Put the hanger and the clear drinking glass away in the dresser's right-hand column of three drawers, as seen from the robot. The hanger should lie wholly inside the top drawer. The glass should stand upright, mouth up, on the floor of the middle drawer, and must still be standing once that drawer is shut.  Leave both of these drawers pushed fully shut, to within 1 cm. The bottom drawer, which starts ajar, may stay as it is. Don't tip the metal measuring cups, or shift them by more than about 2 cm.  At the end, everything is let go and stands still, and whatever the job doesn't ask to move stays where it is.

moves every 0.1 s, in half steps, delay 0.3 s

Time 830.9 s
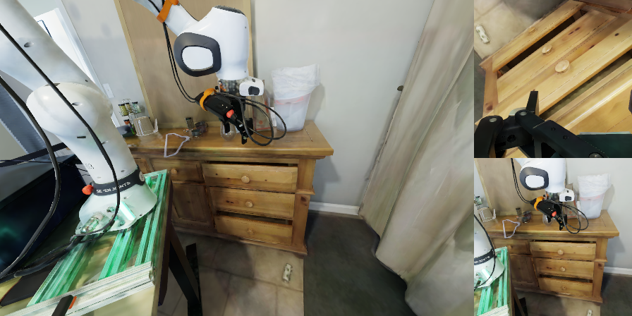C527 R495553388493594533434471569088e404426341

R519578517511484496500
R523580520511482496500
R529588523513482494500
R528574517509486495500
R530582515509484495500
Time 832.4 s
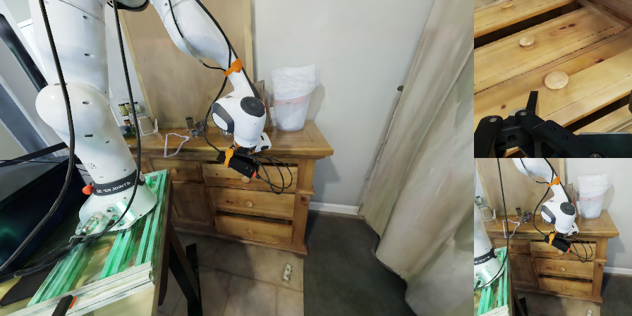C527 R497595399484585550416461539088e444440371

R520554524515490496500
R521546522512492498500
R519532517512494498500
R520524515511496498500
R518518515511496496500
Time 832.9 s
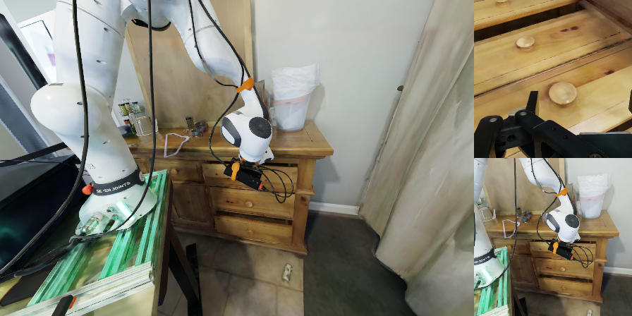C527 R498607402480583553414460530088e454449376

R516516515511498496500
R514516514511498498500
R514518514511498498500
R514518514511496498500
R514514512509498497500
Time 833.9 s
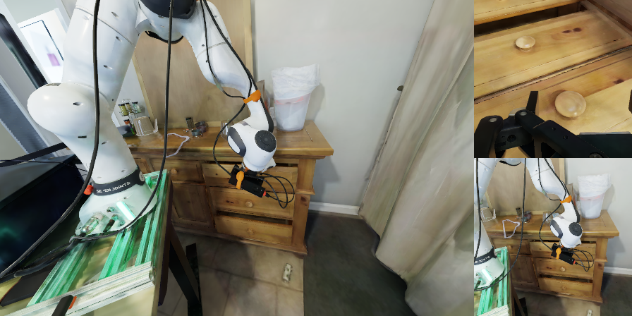C527 R499615404477581555412459524088e461457378

R509498508506502499500
R506500503
hold
hold
hold
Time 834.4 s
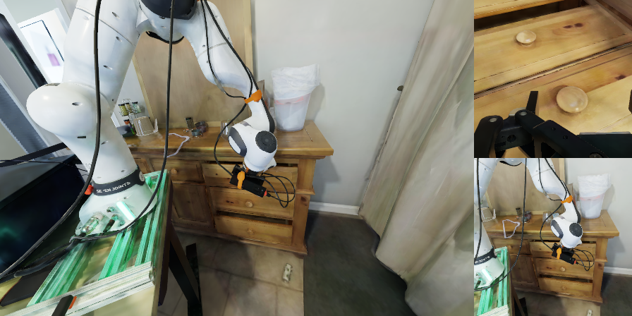C527 R500614405478579557412459524088e461457378

hold
hold
hold
hold
hold
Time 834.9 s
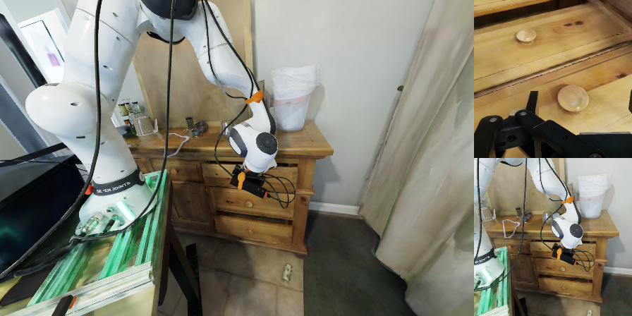C527 R501615405478579558412459523088e462458378

R499512518
R498524534
R497540556
R495556570
R498556561494498497500
R500558553492498497500
R501554545492498497500
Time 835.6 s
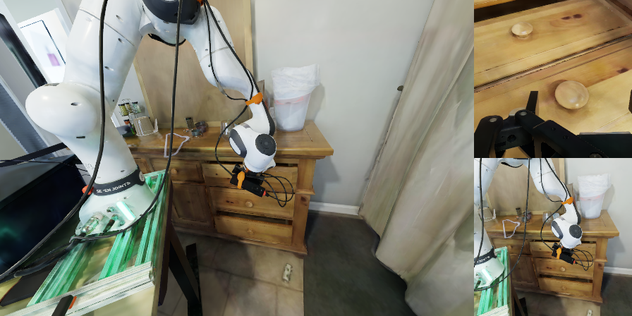C527 R500616411478577560413457523088e462460379

R504548535494498497482
R504544527494500497482
R506534513492500497486
R508524503493500495500
R507514497493500495500
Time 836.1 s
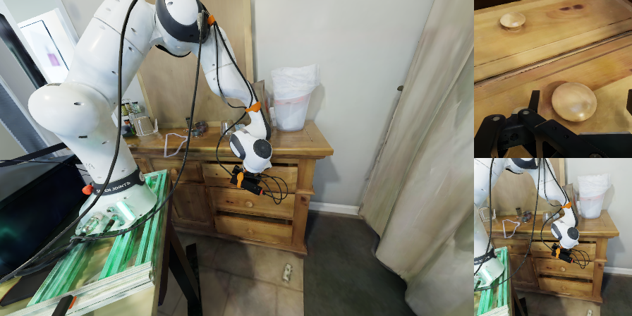C527 R498624422477577560413457522079e465466385

R507508495495500495500
R505506493495500495460
R505506493494498497460
R503506494494498497460
R500504498496498497460
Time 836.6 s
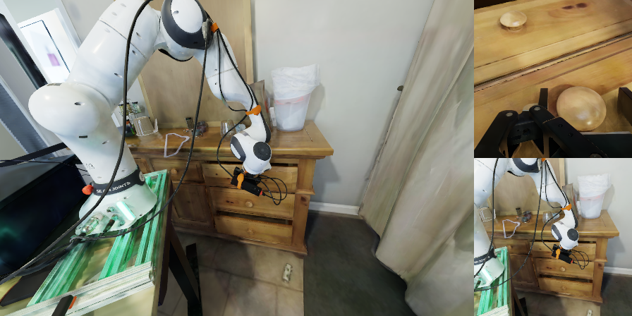C527 R499627424478577559413457523069e466469386

R496502499498498500460
R496502499498498500460
R496502499498498500460
R496502499
R496502499
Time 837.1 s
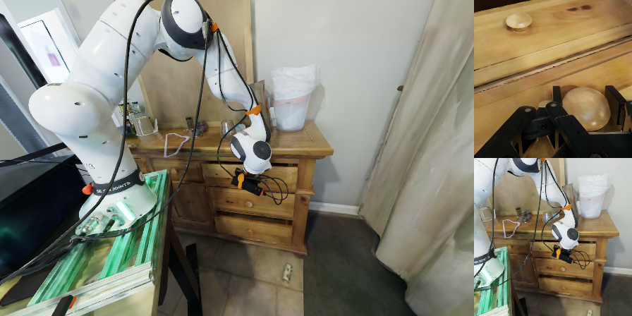C527 R500628423479578558412459523047e466469386

R496502499
R496502499
R491502478
R484502459
R477502429
R470502400
R467502391
R463502378
R462502372
R466502383
R465502381
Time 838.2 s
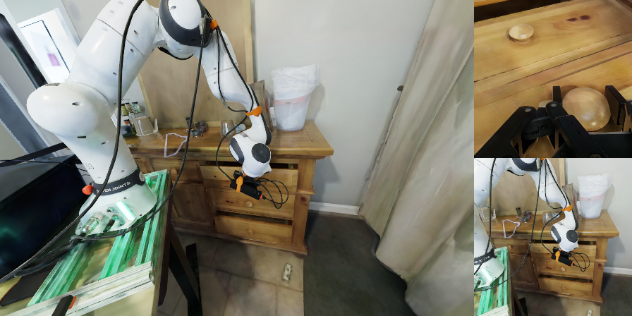C527 R498628416479578558412459523047e466468383

R465502379
R466502387
R464502383
R465502379
R467502391
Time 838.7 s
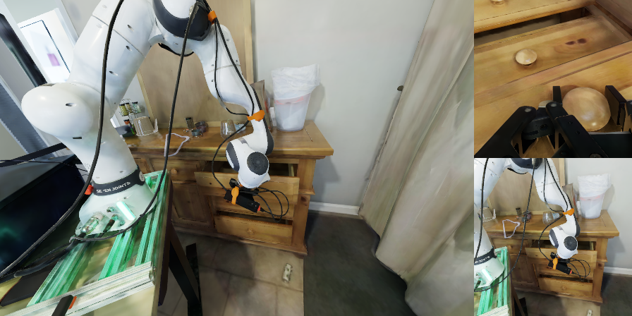C527 R494628400480578559412459523047e468466377

R470502398
R471502406
R473500415
R474500421
R480500436
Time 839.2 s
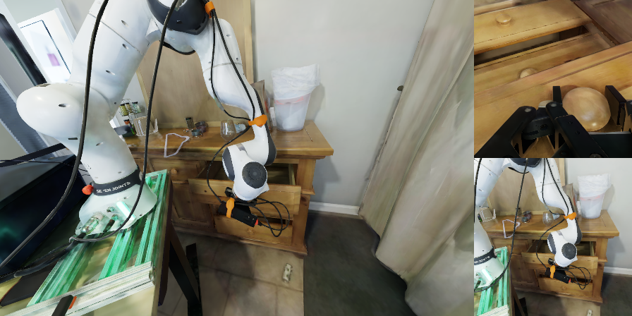C527 R490628385480578559412460523047e470465372

R483500453
R488500464
R489500468
R489500468498498502519
R489500468498498502519
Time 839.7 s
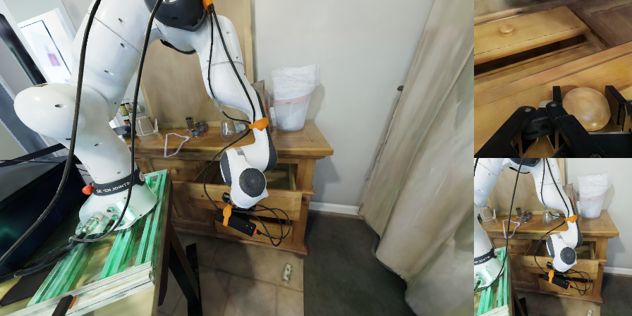C527 R488628378479579558412460523047e471465369

R489500468498498502519
R489498480500500502512
R490494496
R494492509
R498492514
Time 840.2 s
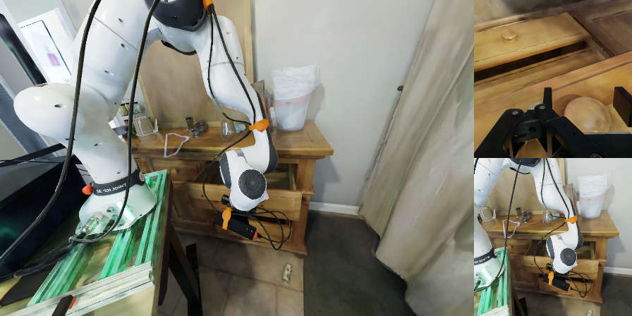C527 R487629374479580556411460524064e471466368

R499492516
R500492514
R502492512
R503492509
R503492505
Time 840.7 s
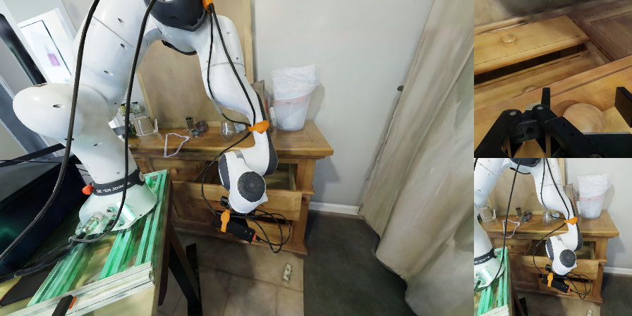C527 R486629373479580556412460523066e471466367

R507476493
R511460482
R517424470493506503495
R524394465488512502495
R520378479476518500500
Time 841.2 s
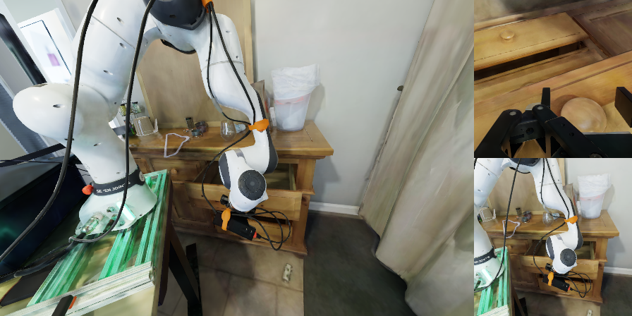C527 R487627374479579557411460522066e470464367

R511372496465524500500
R501380508458526499500
R493386515456528499500
R492408513462524498500
R493426505470522497500
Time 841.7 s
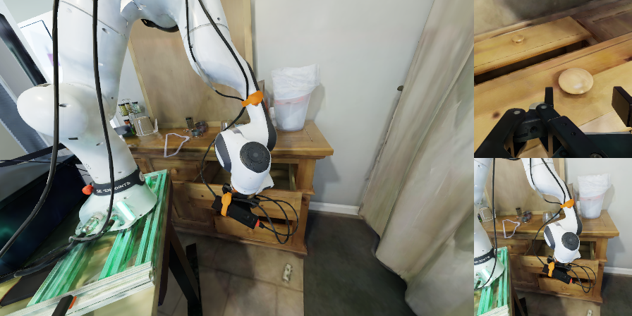C527 R491611369481585549414462533061e459450366

R497454495480516497500
R500474486488512498500
R503490480492508499500
R507498481492506497500
R509502483492504497500
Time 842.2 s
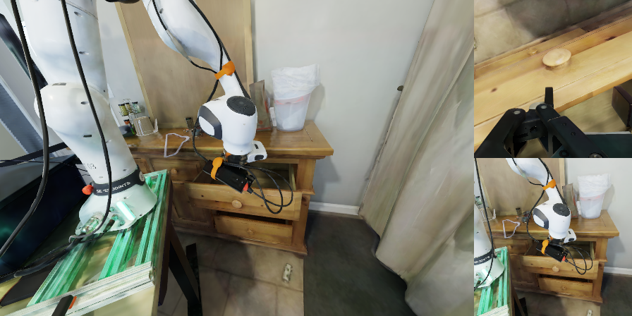C527 R490596374486593534418469549061e441436365

R510502487494504497500
R508500491
R505500493
R505500497
hold
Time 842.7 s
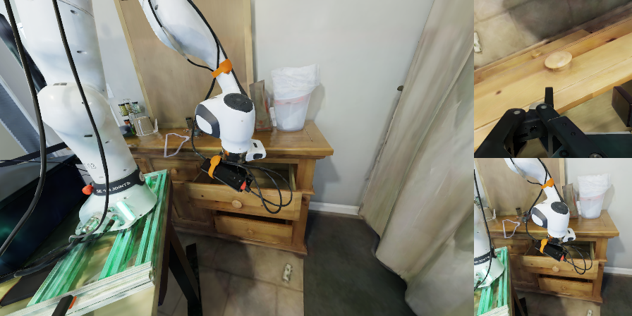C527 R490596372487594533419471551061e439435364

hold
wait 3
R498486510498508502500
R496474522494514501500
R491450543492528501500
R484430562490538500500
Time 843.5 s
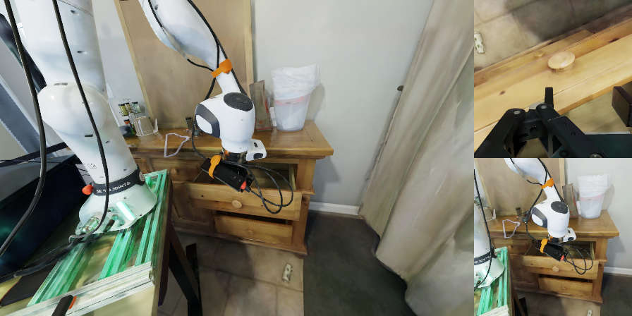C527 R491595371488594532420472552061e438435364

R478414573490544500500
R473406579490548500500
R471402576490552500500
R472404574490554498500
R472404572490554500500
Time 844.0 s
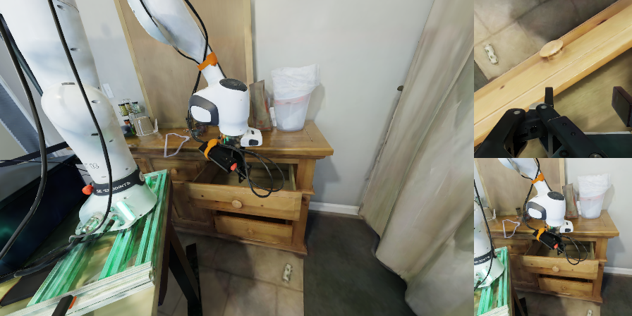C527 R491587379491597525432476569061e429431359

R472406570488556500500
R471410566488554502500
R466414559487554506500
R456424556487552508500
R453428555485552508500
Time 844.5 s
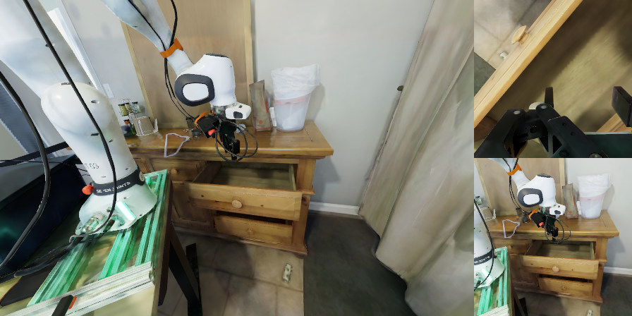C527 R488571395500598518457483589061e412427347

R446438556485550508500
R443446553484548510500
R451462541487538508500
R446470536489536508492
R439476537488536510492
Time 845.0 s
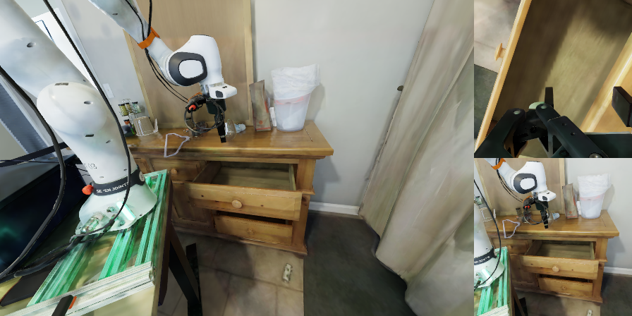C527 R480557409504599512489489599061e399426344

R437480536488534510494
R428484543490534511500
R419488548492534511500
R408490552492534511500
R427492539494524511500
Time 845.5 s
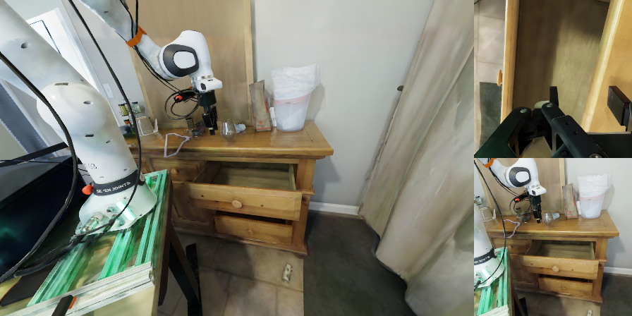C527 R470552417504600506512493599053e393427343

R425494538496524512500
R419498539496526513500
R407500546496530513500
R423500538496522513500
R419498539496524513500
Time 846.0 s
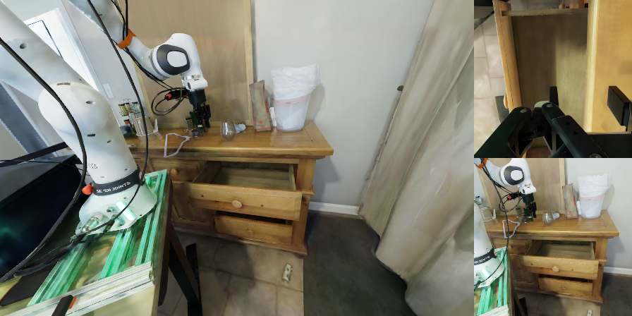C527 R458550425505600503530496595053e389427343

R414498541496526513500
R403500547494530513500
R419500537494522513500
R417500539494524513500
R414502543493526515500
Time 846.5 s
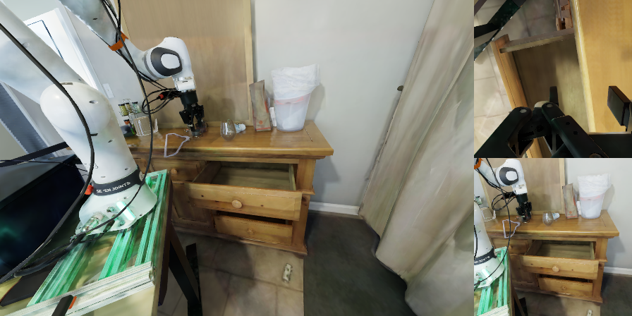C527 R446551432504600502545496589053e388428344

R403504549493530515500
R418506541493522515500
R412508542493522515500
R407508546493526517500
R396508552493530517500
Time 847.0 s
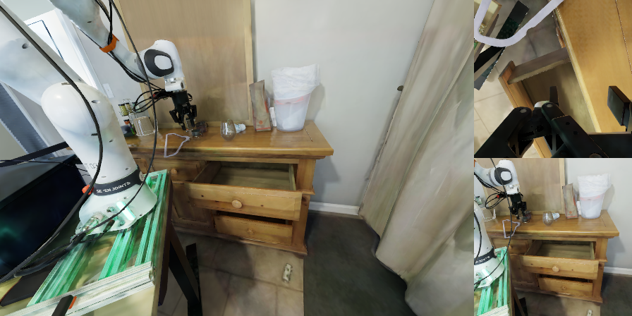C527 R434550439504600501559497581053e386428345

R414506543493522517500
R410508542493524517500
R408508544493526519500
R395508550491530519500
R412508540491522517500
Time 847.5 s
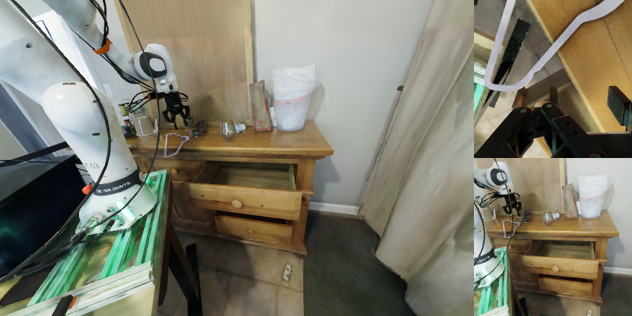C527 R422550447503600501571497571053e386428347

R408506544491522519500
R405506545491524519500
R399506550491528519500
R416506541491522517500
R423506538491520517500
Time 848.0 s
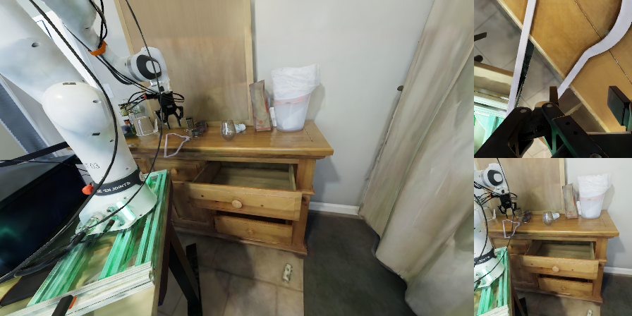C527 R410551454501600501581498559053e387428351

R431506535492518515500
R436506534492518513500
R440506533490514513500
R447506528492512511500
R460506524492508511500
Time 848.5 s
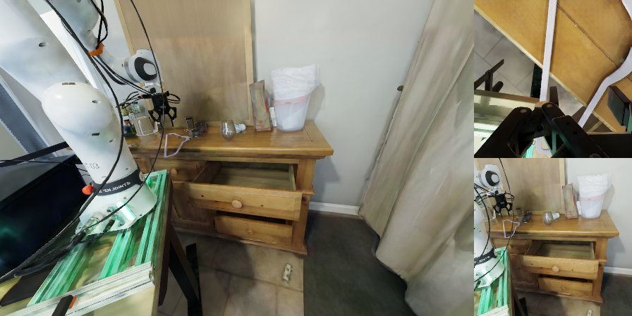C527 R397551460498600501588502547053e390427356

R464504521492506511500
R467504519492506511500
R467504519492506509500
R465502517494506509500e517502531
R465502517494504509500e516502529
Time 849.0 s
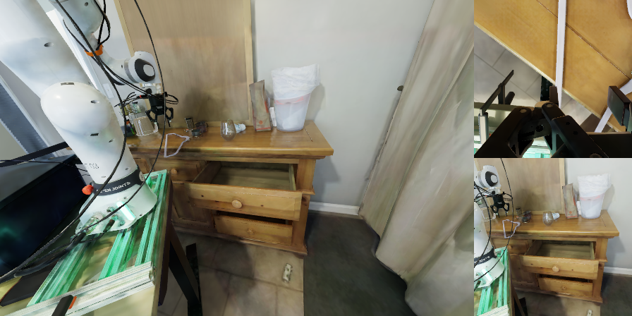C527 R392552464496600500591503540053e392427360

R467502515494504509500
R471500514494502509500
R476500510494502511500
R480500509494500511500
R483500507494500509500
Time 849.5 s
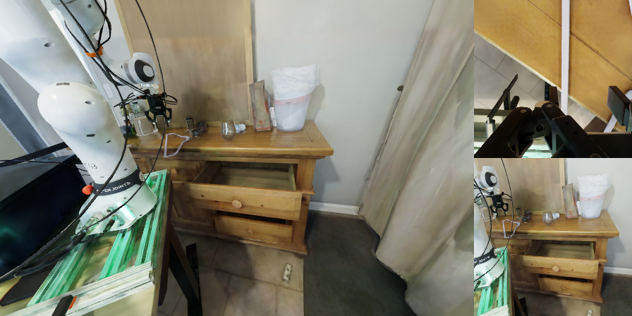C527 R389552465497600499593503537053e393428362

R481500507494500509500
R481500507494498509500
R483498505494498509500
R488498502495500507500
R494498501
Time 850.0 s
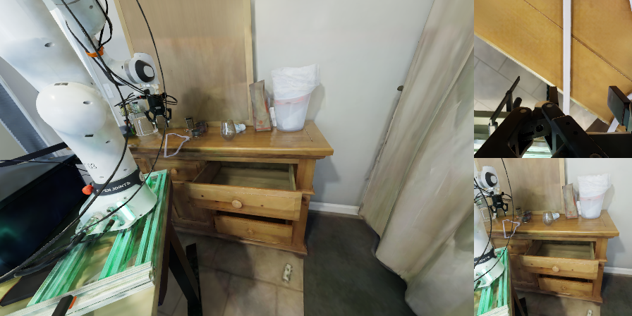C527 R388552466495600499593505536053e394428363

R496500497
R499500496
R499500496
hold
hold
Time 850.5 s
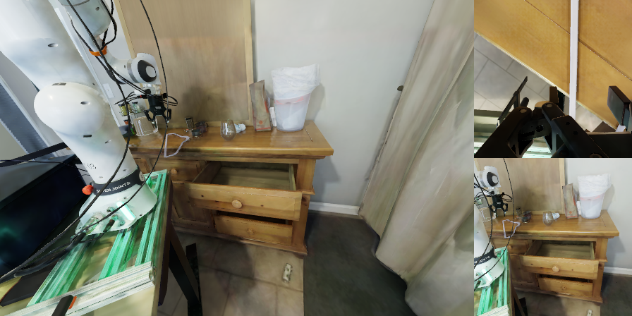C527 R386552467491600497593509536053e397428365

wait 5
R500520498502500498494
R498542498500498498494
R494572499502498498484
R493590507502500500488
R486590510503500505491
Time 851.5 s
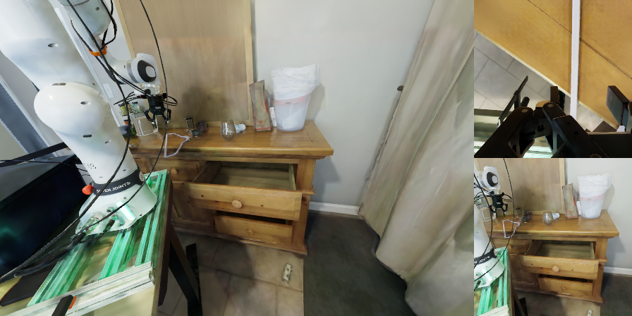C527 R386553466492600496593509536049e397428366

R484584512501500506500
R484576512
R486568512
R488558510
R492550511
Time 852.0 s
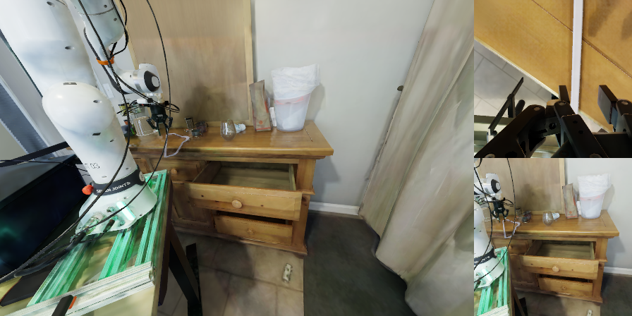C527 R386564466492600496593509537035e405429373

R496546510
R499544508
R499542508
R499542508
R499542506
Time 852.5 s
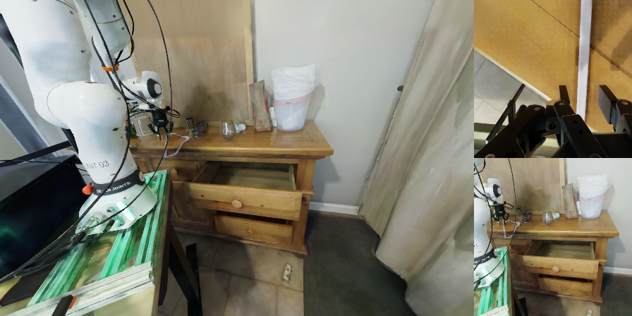C527 R385570466491599495592510537035e406431378

R499538506
R499532506
R499528506
R499526506
R499524506
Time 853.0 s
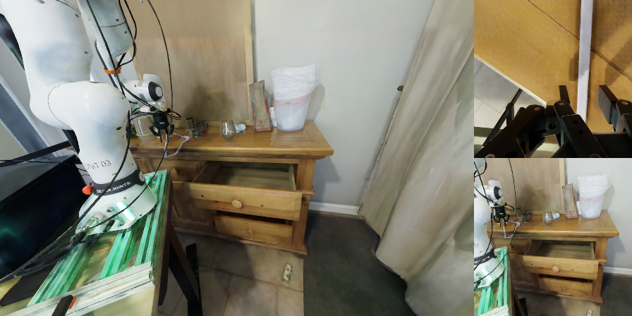C527 R385573466491599495592510537035e406432381

R499524506
R497522504
R498516502
R500508500
hold
